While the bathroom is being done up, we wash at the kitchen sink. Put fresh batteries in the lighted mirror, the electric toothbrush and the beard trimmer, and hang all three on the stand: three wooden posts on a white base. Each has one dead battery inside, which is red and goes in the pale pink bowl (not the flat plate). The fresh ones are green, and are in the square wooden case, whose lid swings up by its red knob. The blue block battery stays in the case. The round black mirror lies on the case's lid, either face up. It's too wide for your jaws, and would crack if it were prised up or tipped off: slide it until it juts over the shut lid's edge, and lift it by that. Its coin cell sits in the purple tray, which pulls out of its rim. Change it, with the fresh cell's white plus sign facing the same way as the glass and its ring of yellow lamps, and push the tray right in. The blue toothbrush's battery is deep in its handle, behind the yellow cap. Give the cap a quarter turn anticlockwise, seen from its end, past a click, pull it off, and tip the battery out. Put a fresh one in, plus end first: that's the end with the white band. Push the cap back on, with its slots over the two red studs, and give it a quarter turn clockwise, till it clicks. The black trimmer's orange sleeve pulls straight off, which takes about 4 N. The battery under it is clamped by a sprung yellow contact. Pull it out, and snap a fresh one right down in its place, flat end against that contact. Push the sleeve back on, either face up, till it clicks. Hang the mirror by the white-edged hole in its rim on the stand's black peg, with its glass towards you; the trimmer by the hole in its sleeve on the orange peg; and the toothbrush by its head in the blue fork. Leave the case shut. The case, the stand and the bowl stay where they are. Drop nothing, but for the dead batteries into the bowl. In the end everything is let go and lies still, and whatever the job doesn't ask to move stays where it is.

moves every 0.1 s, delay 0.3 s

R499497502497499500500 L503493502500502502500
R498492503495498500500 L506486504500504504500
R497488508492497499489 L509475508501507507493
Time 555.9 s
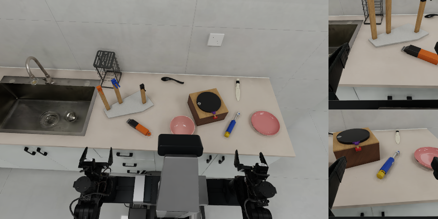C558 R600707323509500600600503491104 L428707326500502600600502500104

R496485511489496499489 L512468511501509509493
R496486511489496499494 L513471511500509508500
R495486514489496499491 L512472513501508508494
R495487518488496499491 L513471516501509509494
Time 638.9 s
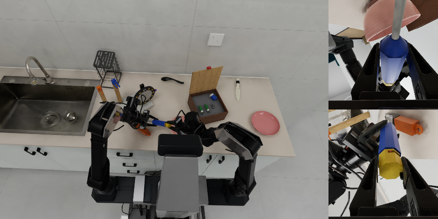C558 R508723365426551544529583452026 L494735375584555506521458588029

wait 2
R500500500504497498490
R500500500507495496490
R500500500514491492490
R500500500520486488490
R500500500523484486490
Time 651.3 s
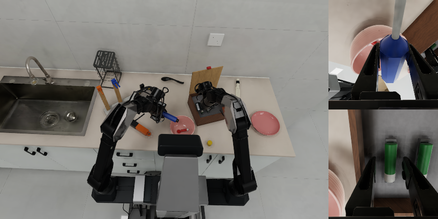C558 R560744403492596528596500527017 L504731385550583523540454579029

R499495500500500501487 L485515488492500484490
R500491500501500501487 L484513486492500483490
R500481499 L484510485493500484490
R501471499500501500490 L483508483494500485490
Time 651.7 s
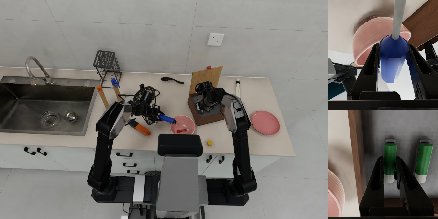C558 R560744403492596528596500527013 L501737382569571513530455584029

R504469497500506500490 L487506486495500489490
R508473494500510500490 L489505489496500493490
R513484486499514500490 L495502495498500496490
R515491482498517500490 L497501498
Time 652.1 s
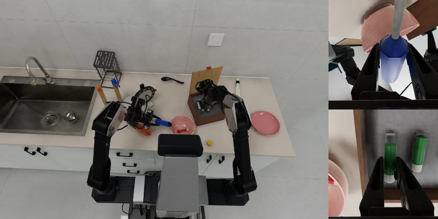C558 R561737402492596526597502523013 L496740376582557507522457587029

R518496477498518500490
R518497477498519500490 L499500499
R519497476498519499490
R518496476499518499490
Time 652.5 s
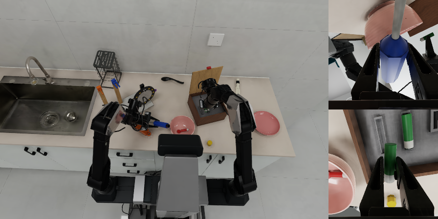C558 R565733395497597525600503501013 L495740375584554507521457588029

R519497475499518499490
R519498474499519499490
R518500475500519499490
R517503475500519499490
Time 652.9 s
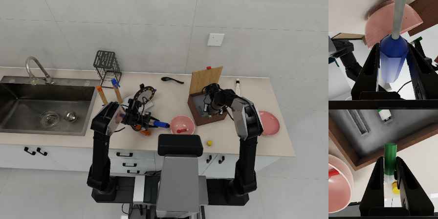C558 R572733385504598521596501473013 L495740375584554507521457588029

R517509480500519499490
R516514484500519499490
R516519486500519498490
R515522486500519498490
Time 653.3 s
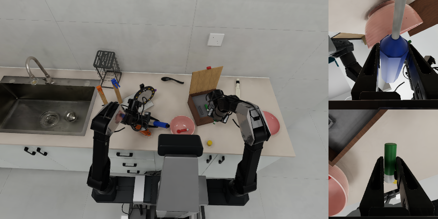C558 R578735376511598518585500448013 L495740375584554507521457588029

R515522485500519498490
R515521485500519497490
R515521483501518497490
R515521483501518497490
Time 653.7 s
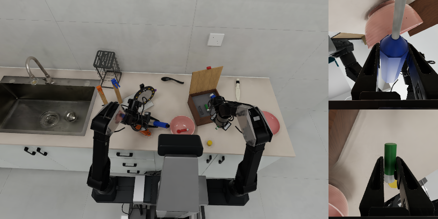C558 R583743371517597515567500426013 L495740375584554507521457588029

R516520481501518497490
R514518483501517497490
R510512487500510498490
R506512492500506499490
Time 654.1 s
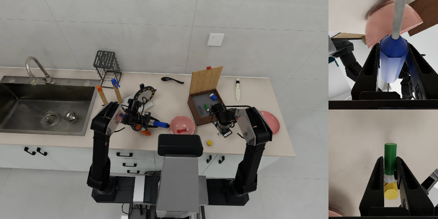C558 R589751365523597511545500411013 L495740375584554507521457588029

R505512495501505499490
R505513495500504498490
R504511496500504499490
R503509498
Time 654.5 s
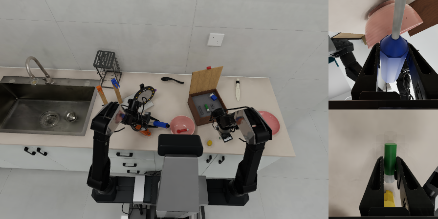C558 R591756361526596509534500406013 L495740375584554507521457588029

R502508499
R502508499
R501508499
R501506499
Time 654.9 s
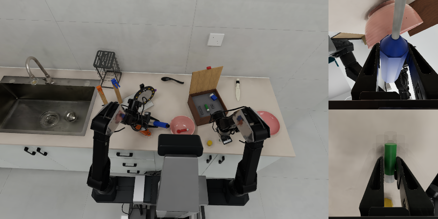C558 R592759360527596509531500405013 L495740375584554507521457588029

R501504500
R501503500
R501502500
hold
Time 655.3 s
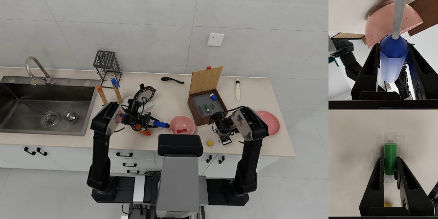C558 R592762360527596508531500405013 L495740375584554507521457588029

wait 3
R501501500500500499514
R501501500500500499510
R500501499499500500507
hold
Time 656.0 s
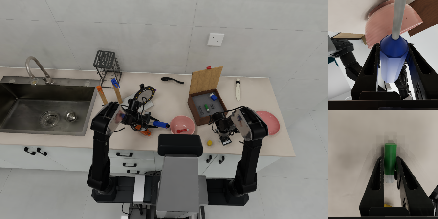C558 R592762360527596509531500405015 L495740375584554507521457588029

hold
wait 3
R499496501
R497493501501499500500
R495489502501497500500
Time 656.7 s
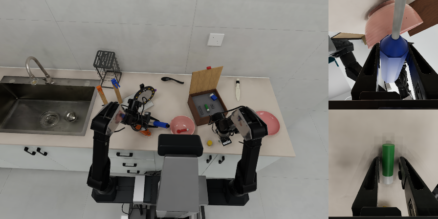C558 R593763359528596508531499405023 L495740375584554507521457588029

R495486500500494500500
R494485501497487499500
R495485501496483498500
R496491502494475498500
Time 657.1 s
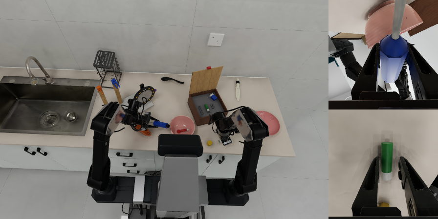C558 R592760359528596507533498406023 L495740375584554507521457588029

R498496501492468497500
R499499501489461497500
R498499501487455496500
R498499501487453496500
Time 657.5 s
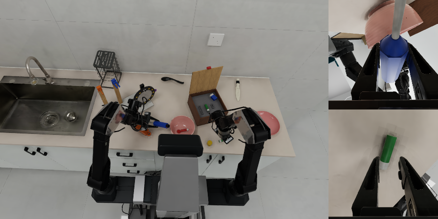C558 R591756359528596508564487424023 L495740375584554507521457588029

R499500501487452495500
R499500500486451495500
R498500500486451495500
R498500501486452495500
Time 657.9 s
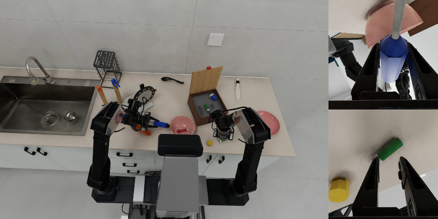C558 R591756359528596508595473487023 L495740375584554507521457588029

R498500501486452495500
R499500500486452496500
R499501500486453496500
R500500500488460496500
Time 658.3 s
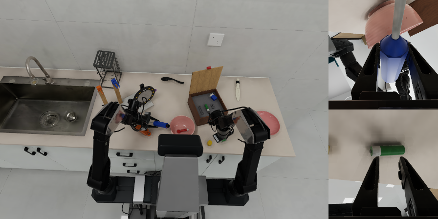C558 R591756359528596508576473559023 L495740375584554507521457588029

R499500500490466496500
R501501501494478503500
R503502501497490510500
R506501502498494514500
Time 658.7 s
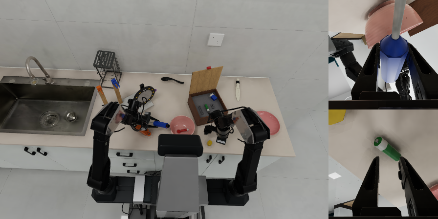C558 R591756359528596508526485595023 L495740375584554507521457588029

R507499502498493516500
R507499503498493517500
R508500504497493517500
R508501504497493517500
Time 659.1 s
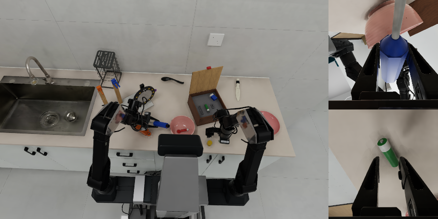C558 R591756359509599506512493599023 L495740375584554507521457588029

R508501504497493517500
R508501502496492517500
R508501503496493517500
R508502503496493516505
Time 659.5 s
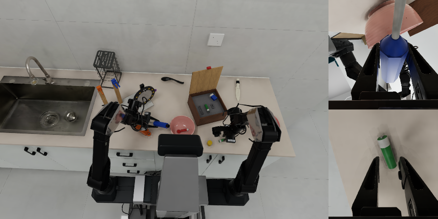C558 R593756360483598502500498600023 L495740375584554507521457588029

R508502503496493516505
R507502503496492517500
R508502504496492517500
R508503503495492517500
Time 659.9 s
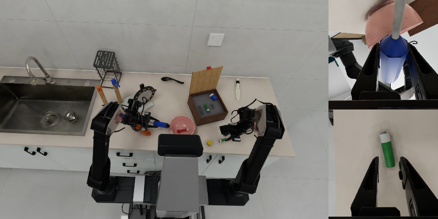C558 R595756360460591494488501599027 L495740375584554507521457588029

R508503503495493517500
R506504503496494516500
R506504503497494513500
R504503502498497507500
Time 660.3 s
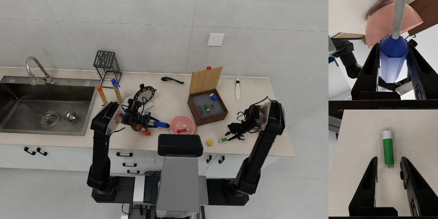C558 R598755361440578483474501597027 L495740375584554507521457588029

R501502502
hold
hold
hold
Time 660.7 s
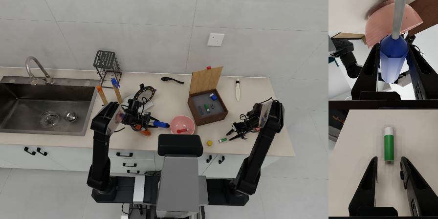C558 R599756361433571478470501595027 L495740375584554507521457588029

R497502500
R495505499500499500500
R493509499
R491511497500498500500
R490512496
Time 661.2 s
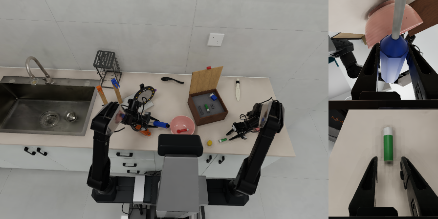C558 R599757362432571479470500595027 L495740375584554507521457588029

R490511496
R492508497
R495505498
R497503499
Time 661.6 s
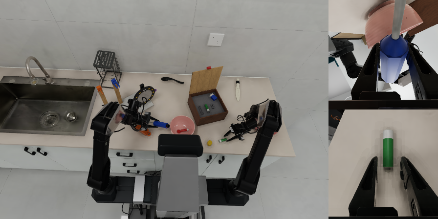C558 R596761361433571478469499595027 L495740375584554507521457588029

R499502499
R499501499500500500472
R499501499500500500472
R499501500500500500486
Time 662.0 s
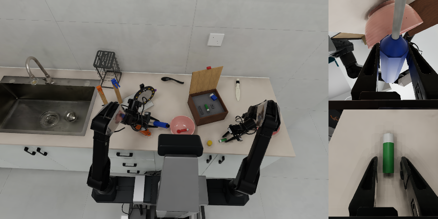C558 R595762361433571478469500595027 L495740375584554507521457588029

R500501500500500500487
R500500500500500500487
R500500500500500500487
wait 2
R500496501
R500492501
R500482501
R499472501
R492468502499501495490
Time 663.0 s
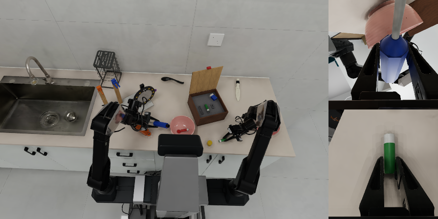C558 R594761360433570477469500595013 L495740375584554507521457588029

R484468503497502492490
R474473502496502489490
R469479501494503487490
R475486500496501491490
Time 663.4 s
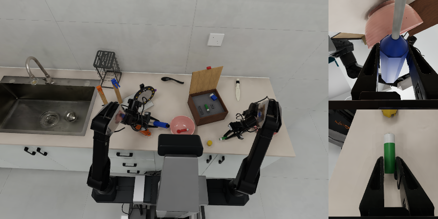C558 R591751360436573476472506596013 L495740375584554507521457588029

R475486499498502492490
R473485498497506489490
R473485497498503490490
R470484494499503491490
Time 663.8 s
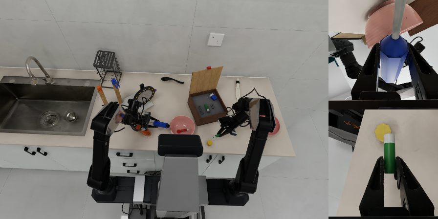C558 R581746361445579473480519596013 L495740375584554507521457588029

R469483493499506490490
R471482493500505491490
R469482491501505492490
R468483491501508492490
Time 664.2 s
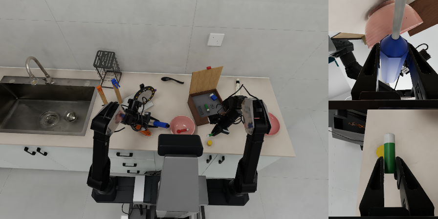C558 R570740360455585474493526596013 L495740375584554507521457588029

R469482492502507492490
R469482495502508493490
R467482499503511493490
R475486500502508495490
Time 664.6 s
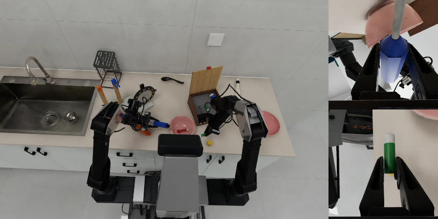C558 R558735356464590477507527596013 L495740375584554507521457588029

R473487502503508496490
R471487503502513494490
R475489502503508496490
R474489500503508498490
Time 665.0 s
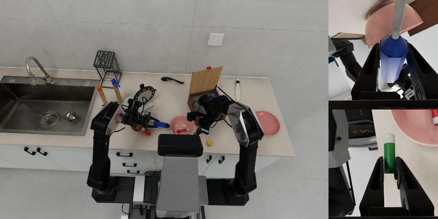C558 R547729357469594484525524594013 L495740375584554507521457588029

R471486499502513497490
R474487499503510498490
R474489497503507500490
R477490498502508500490
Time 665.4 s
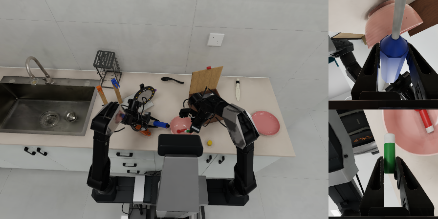C558 R536725358472596492543520588013 L495740375584554507521457588029

R478491499502507500490
R484494498502505499490
R488498499501503499490
R490500501
